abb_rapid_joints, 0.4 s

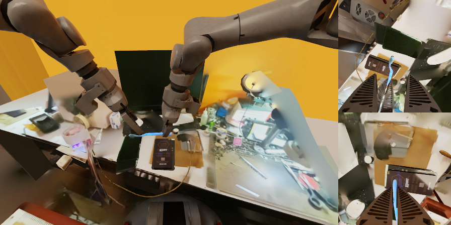R joints 45 -24 -110 -107 -109 57 -28, 333 40 98, 14 21 -97, -98 -8 -16, 9. L joints -71 68 133 -125 100 -55 31, 306 149 171, 17 -40 -90, 91 40 0, 81. Base. Camera -120 23 508, 84 0 -55, 0 -100 0
T_ROB_R: MoveAbsJ [44.7,-24.2,-110.1,-107.4,-108.9,57.1,-28.2], vmax, fine, tool0;
T_ROB_R: g_MoveTo 9.0;
T_ROB_L: MoveAbsJ [-71.4,67.7,133.3,-124.5,99.9,-55.0,30.8], vmax, fine, tool0;
T_ROB_L: g_MoveTo 80.6;
Set_base [0.0,0.0,0.0];

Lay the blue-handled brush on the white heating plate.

T_ROB_R: MoveAbsJ [45.5,-22.9,-111.3,-106.6,-111.5,53.6,-30.7], vmax, fine, tool0;
T_ROB_R: g_MoveTo 3.5;
T_ROB_L: MoveAbsJ [-70.3,66.1,133.7,-123.0,103.4,-51.3,34.8], vmax, fine, tool0;
T_ROB_L: g_MoveTo 60.4;
Set_base [-0.2,0.1,0.0];
